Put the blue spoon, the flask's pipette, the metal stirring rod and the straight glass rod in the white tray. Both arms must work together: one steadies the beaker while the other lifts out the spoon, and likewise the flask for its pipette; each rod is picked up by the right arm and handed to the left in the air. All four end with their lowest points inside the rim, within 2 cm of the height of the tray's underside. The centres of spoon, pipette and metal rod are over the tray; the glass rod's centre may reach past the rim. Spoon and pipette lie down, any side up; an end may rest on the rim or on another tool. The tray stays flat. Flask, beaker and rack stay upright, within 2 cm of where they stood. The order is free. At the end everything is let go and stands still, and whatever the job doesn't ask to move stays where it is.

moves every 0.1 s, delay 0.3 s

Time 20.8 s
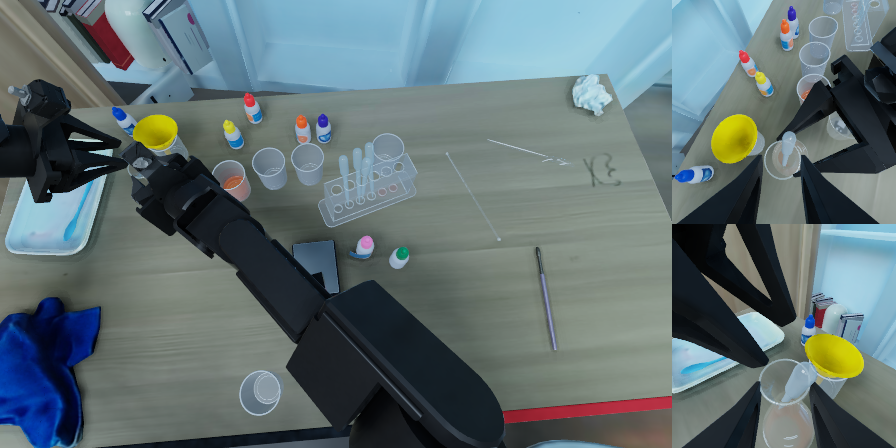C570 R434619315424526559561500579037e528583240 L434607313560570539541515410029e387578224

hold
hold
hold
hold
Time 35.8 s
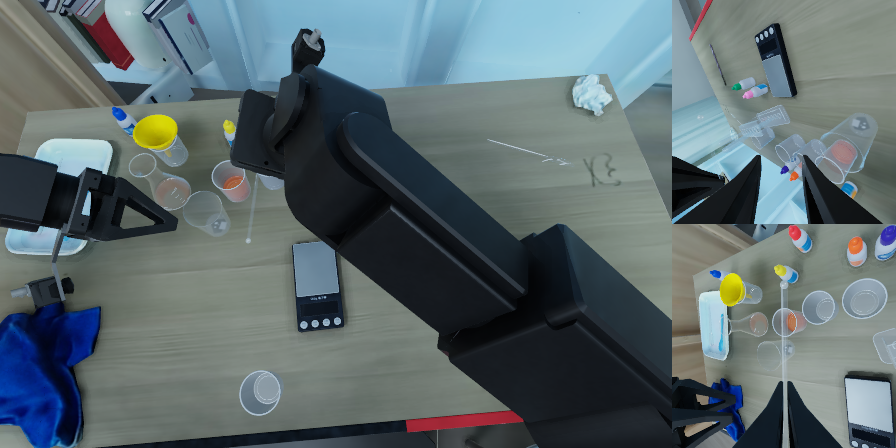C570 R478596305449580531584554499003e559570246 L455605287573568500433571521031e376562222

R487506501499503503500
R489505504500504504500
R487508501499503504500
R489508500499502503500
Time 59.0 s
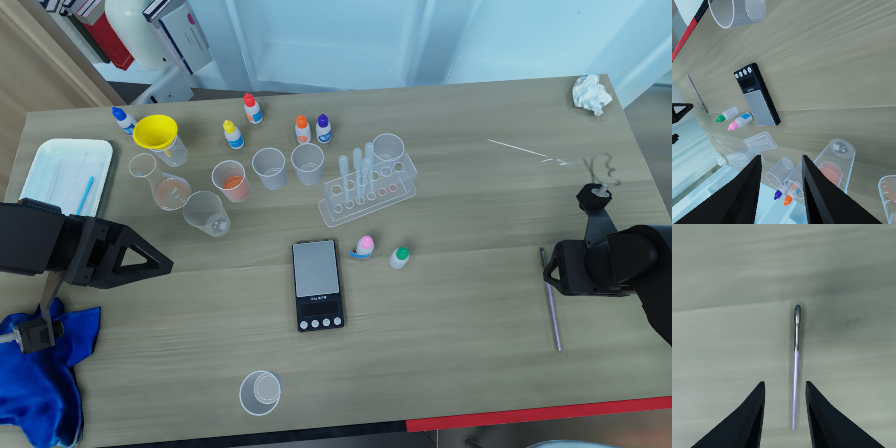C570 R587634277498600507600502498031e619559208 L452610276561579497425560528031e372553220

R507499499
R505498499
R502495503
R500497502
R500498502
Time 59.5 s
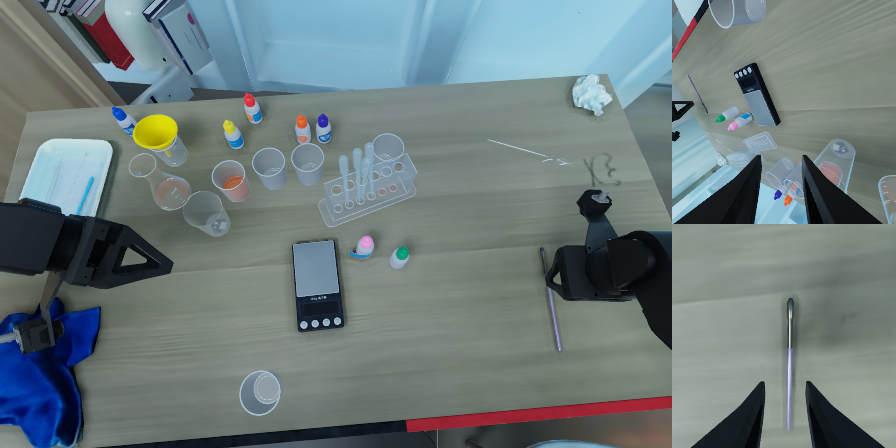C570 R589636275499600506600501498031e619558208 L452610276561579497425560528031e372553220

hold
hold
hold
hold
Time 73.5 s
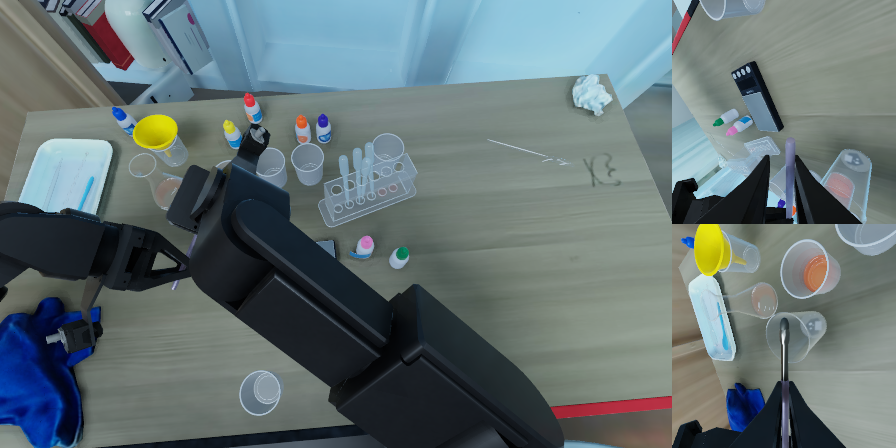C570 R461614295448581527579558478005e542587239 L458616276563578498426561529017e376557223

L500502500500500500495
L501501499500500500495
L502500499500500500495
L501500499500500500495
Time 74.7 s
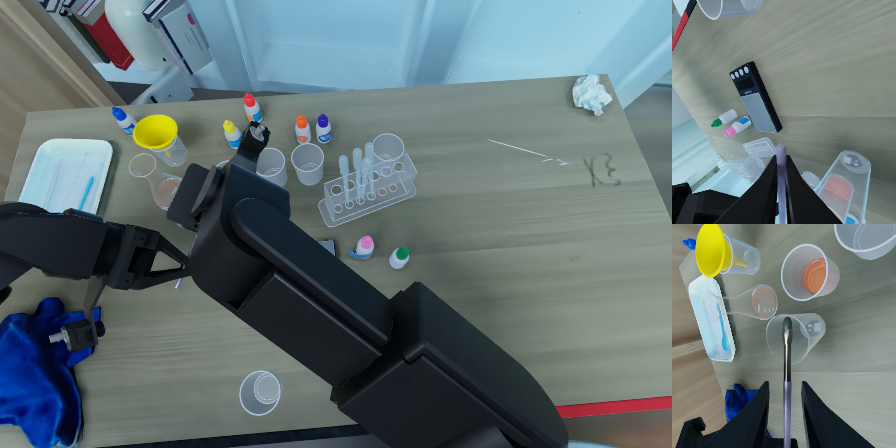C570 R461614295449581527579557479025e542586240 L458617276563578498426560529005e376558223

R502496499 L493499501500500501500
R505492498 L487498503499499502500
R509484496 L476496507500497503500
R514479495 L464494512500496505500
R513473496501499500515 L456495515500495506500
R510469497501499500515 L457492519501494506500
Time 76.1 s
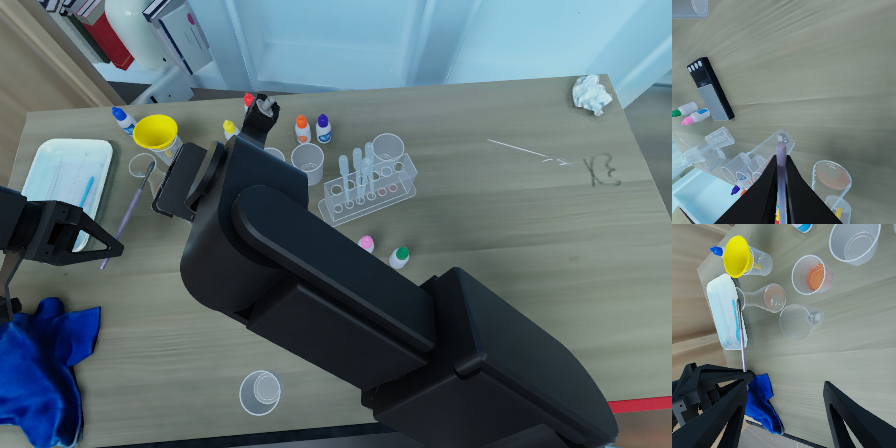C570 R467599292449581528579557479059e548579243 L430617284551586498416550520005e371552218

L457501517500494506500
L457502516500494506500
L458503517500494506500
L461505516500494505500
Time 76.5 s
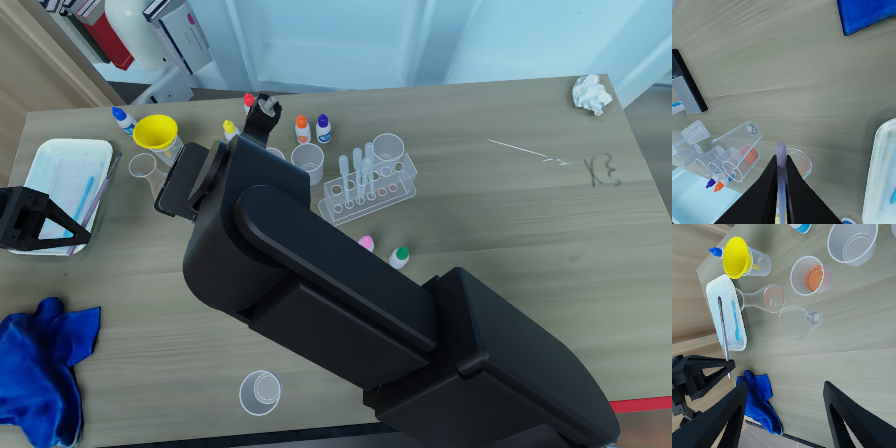C570 R467599292449581528579557479059e548579243 L417619288545589499412545517005e370550218

L463507517500494505500
L467508516500496505500
L469510516500496505500
L470510515500495505500
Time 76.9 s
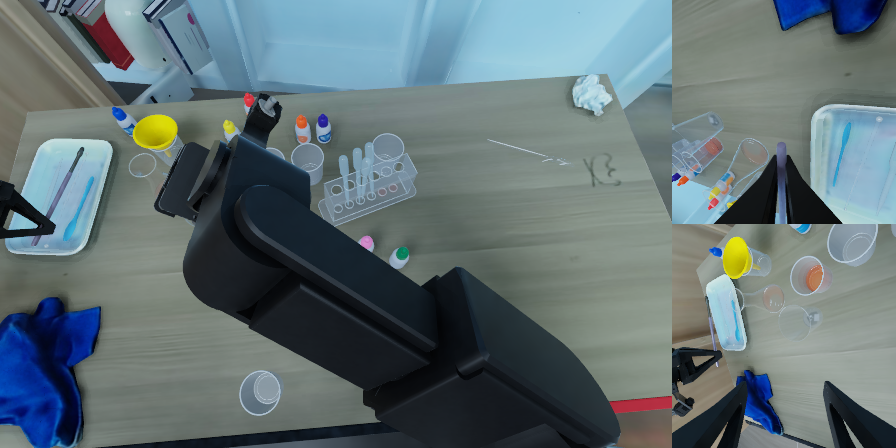C570 R467599292449581528579557479059e548579243 L402622292539592500408539511005e371550220

L478506512500496504500
L483506510500497503500e510497512
L487507509500498502500e510497512
L488506509500497502500
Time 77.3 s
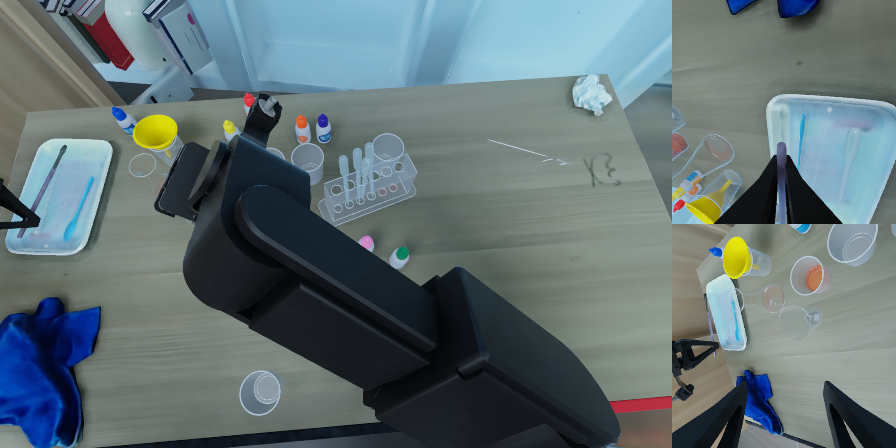C570 R467599292449581528579557479059e548579243 L393627296534594501406534507005e374552223

L489503508501497502500
L491502506
L494501505
L496503504500498501500
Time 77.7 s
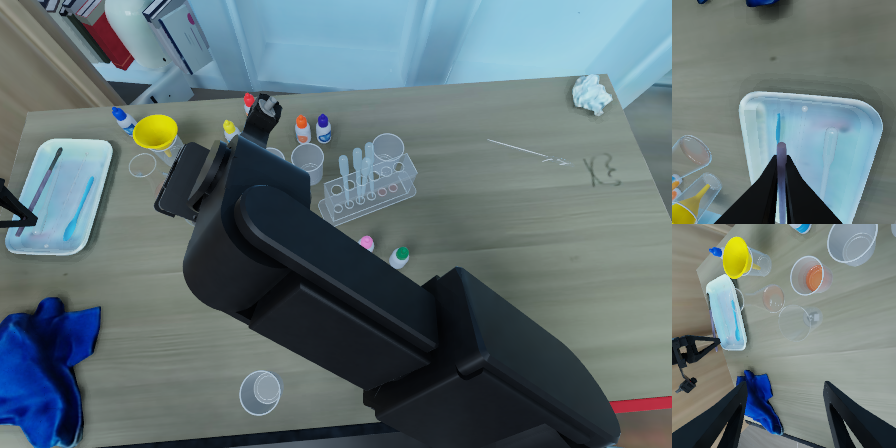C570 R467599292449581528579557479059e548579243 L388631298531595501405531505005e378552227

L497504504
L498505504
L497506503501499502500
L497505501
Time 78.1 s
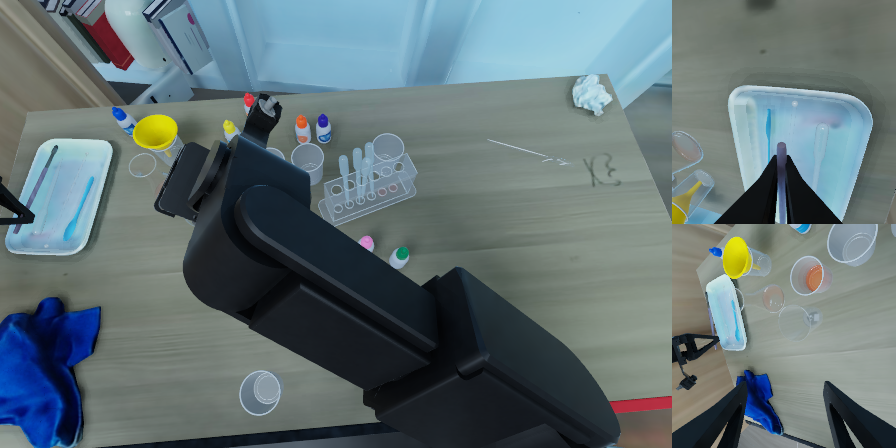C570 R467599292449581528579557479059e548579243 L386632299530595501405530504005e379553228

L499503499
hold
hold
hold
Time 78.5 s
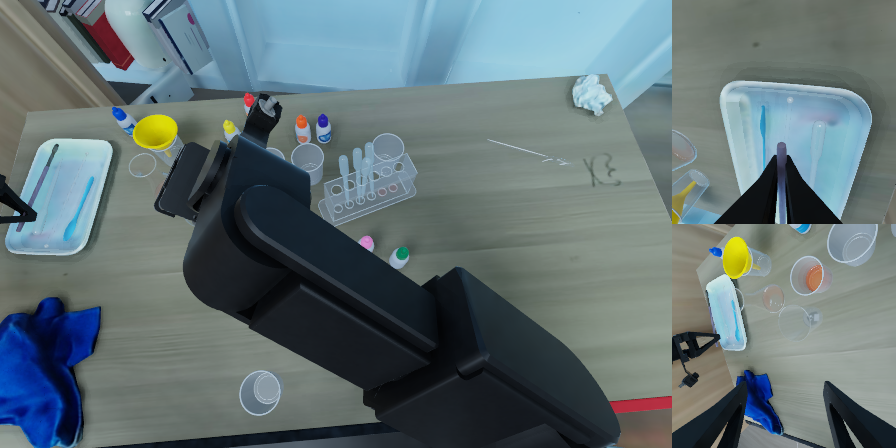C570 R467599292449581528579557479059e548579243 L386633300529596503404529504005e380553229

L499505500
L499510499
L498518498
L497523497
L497521498
L496516499
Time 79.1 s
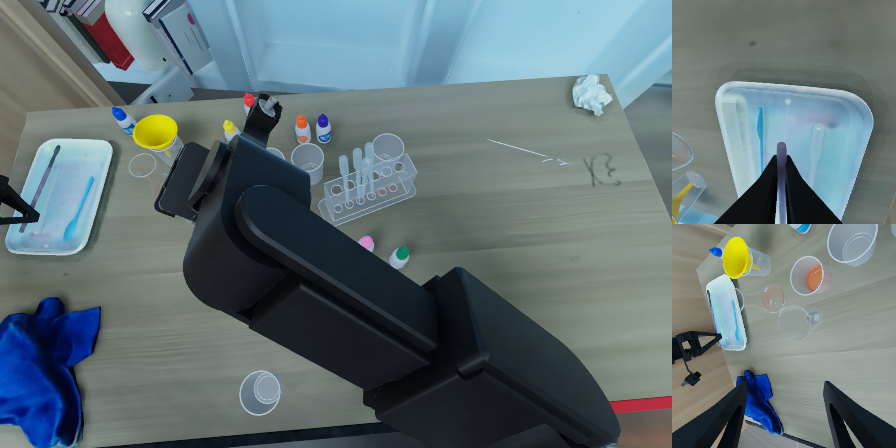C570 R467599292449581528579557479059e548579243 L386636300529596503404529505005e382555230

L496508500499498500514
L496503500499498500512
L498501499500499500507
hold
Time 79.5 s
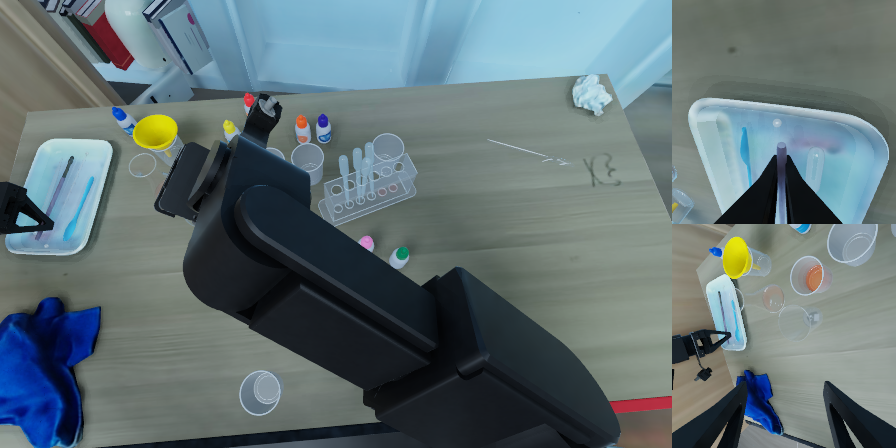C570 R467599292449581528579557479059e548579243 L386642300529596503404529504009e385559232

hold
hold
hold
hold
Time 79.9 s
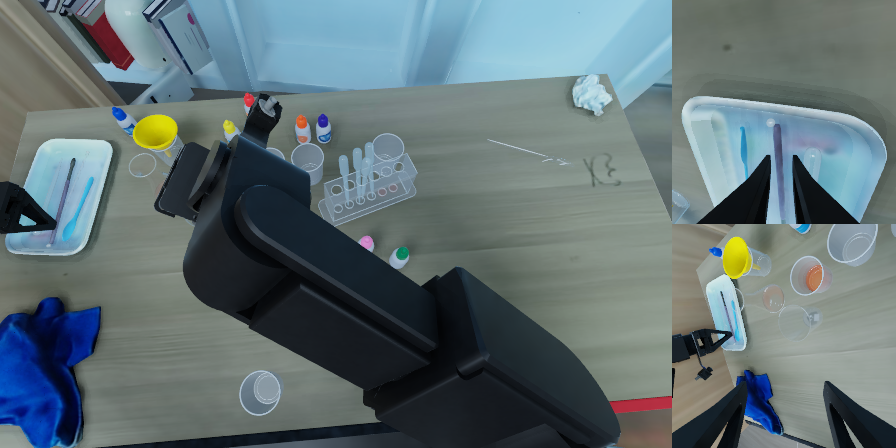C570 R467599292449581528579557479059e548579243 L385643300529596502404529504016e386559232

L499495499
L497489499
L494477500
L493467502
L494458505
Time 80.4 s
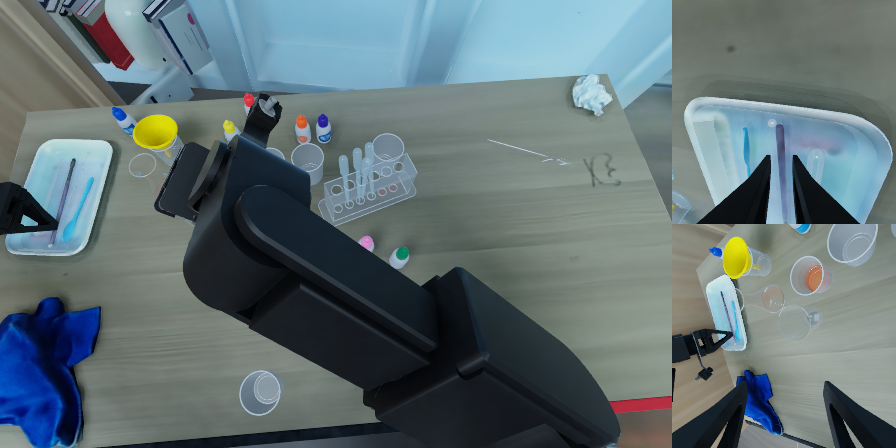C570 R467599292449581528579557479059e548579243 L386642299529596501404529504016e384558231

L497454508
L499457506502501500523
L500459505502500499523
L499465505503500499534
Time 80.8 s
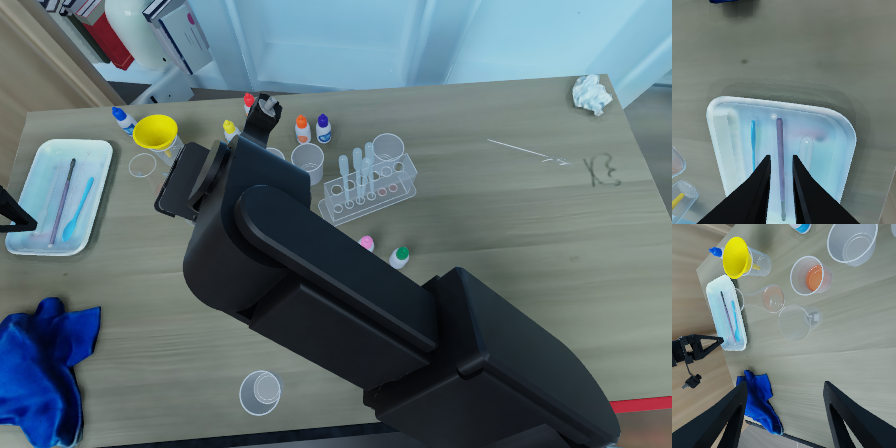C570 R467599292449581528579557479059e548579243 L383632298528596500404528503016e379553228

L498472505503500499522e495480497
L498483504502500500512e499486500
L496490503
L497495502
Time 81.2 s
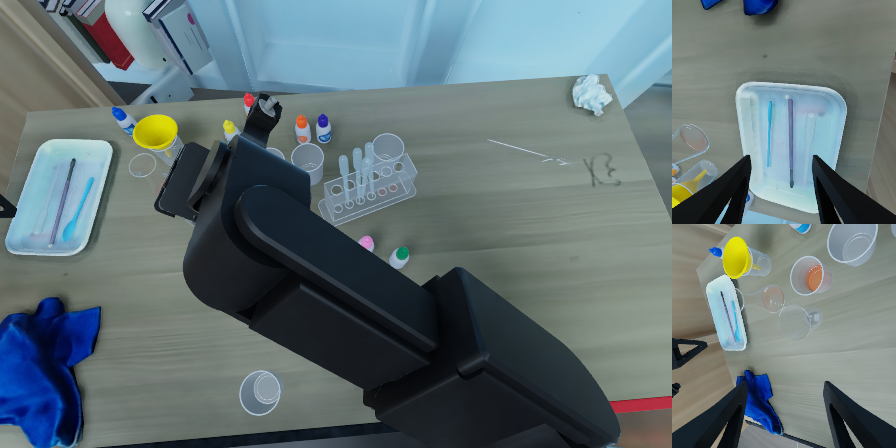C570 R467599292449581528579557479059e548579243 L384621298530595501405530502057e376547225

L497495502
L497495502
L497495502
L497496501
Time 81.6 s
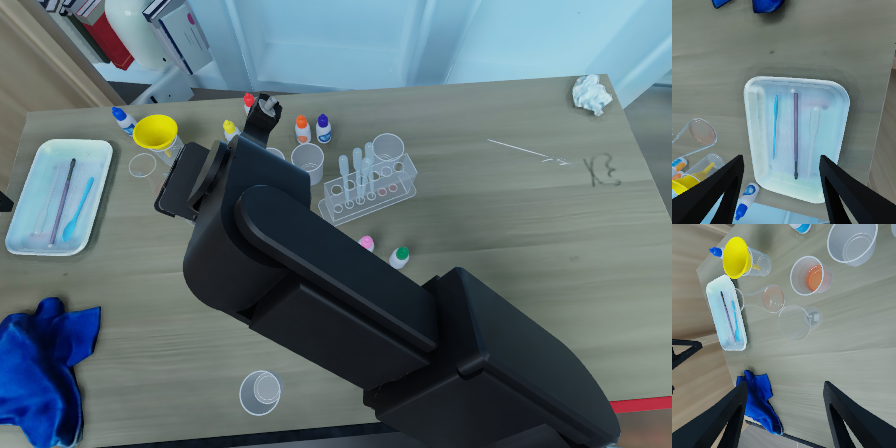C570 R467599292449581528579557479059e548579243 L384620299529596501404529503058e375545225

L498496501
L499496502
L500497502
hold
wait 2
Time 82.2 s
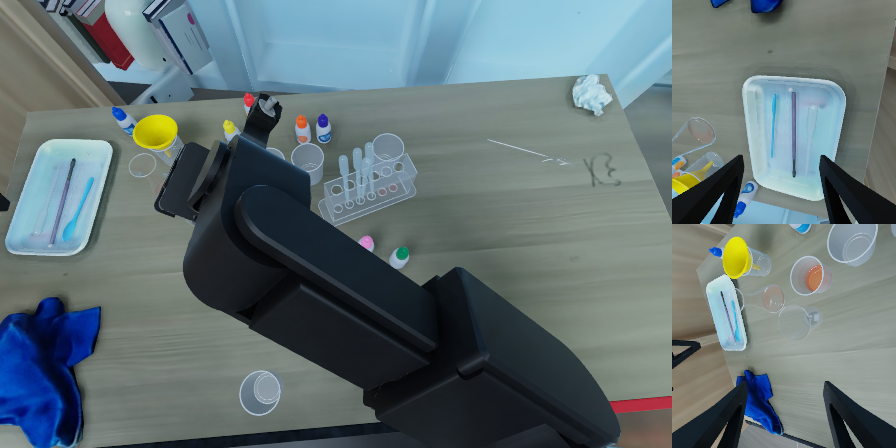C570 R467599292449581528579557479059e548579243 L383619299528596501404528503058e375544225

hold
hold
hold
hold
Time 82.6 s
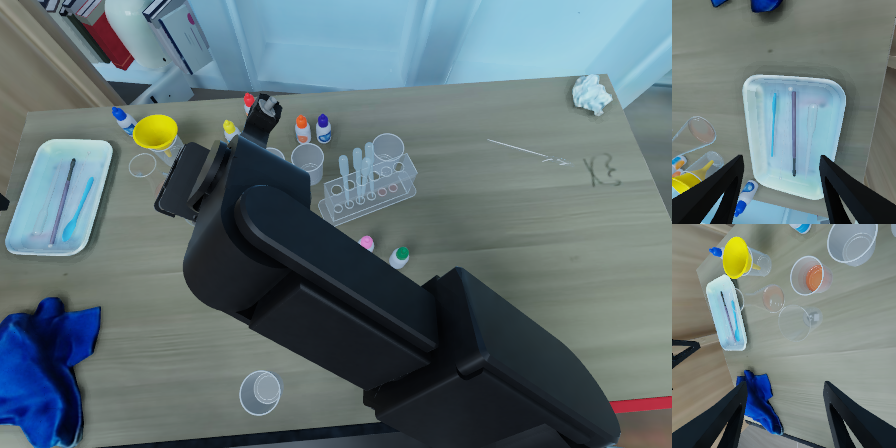C570 R467599292449581528579557479059e548579243 L383619299528596501404528503058e375544225

hold
hold
hold
hold
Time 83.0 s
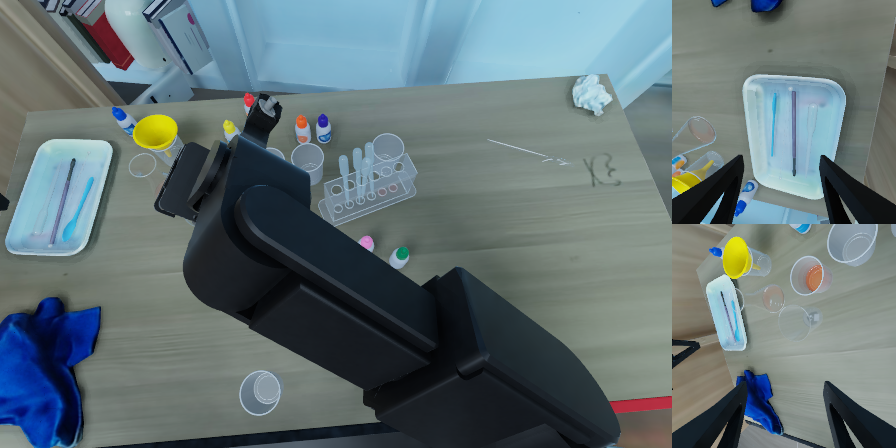C570 R467599292449581528579557479059e548579243 L383619299528596501404528503058e375544225

hold
hold
hold
hold
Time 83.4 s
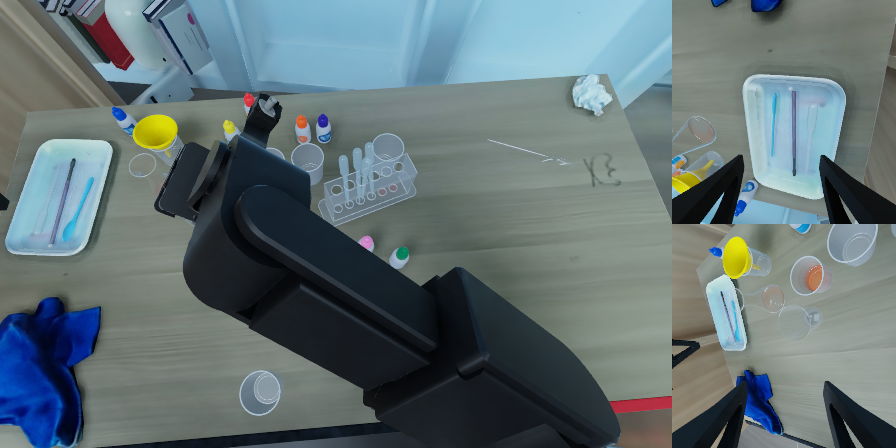C570 R467599292449581528579557479059e548579243 L383619299528596501404528503058e375544225

done
